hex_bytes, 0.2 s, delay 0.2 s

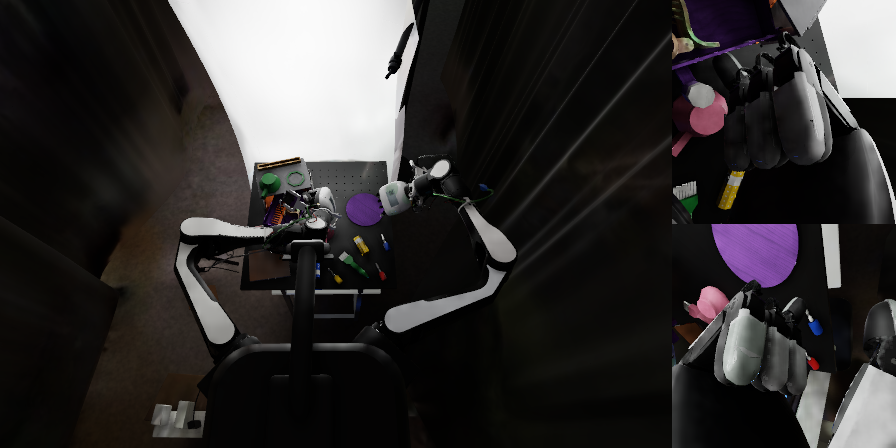R 207 1062 606, 25 95 -17, 97 -26 1, 57, tips 35 111 72, 37 30 78, 23 74 6, 39 72 -7, 54 70 -19. L -119 1054 584, -40 91 -4, 49 25 83, 58, tips 34 -115 76, 35 -32 80, 19 -74 13, 34 -73 -1, 48 -73 -14. Camera 1163, -1 89 46, 100 1 0

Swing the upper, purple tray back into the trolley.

80080080080080080052C80080080080080080080080080080080080080080080089D8068347CA82C8AB537800800800800800800800800800800800800800800800
